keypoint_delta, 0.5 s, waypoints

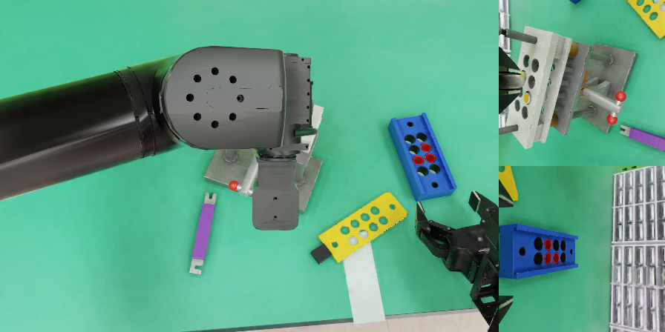R 310 799 363, -19 34 92, 98 0 20, 85. L 30 596 406, 1 83 56, -100 0 2, 13. Camera 831, 0 88 47, 100 0 0

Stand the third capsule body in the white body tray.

R500500500495500499504500501 L500512499513500500487500500
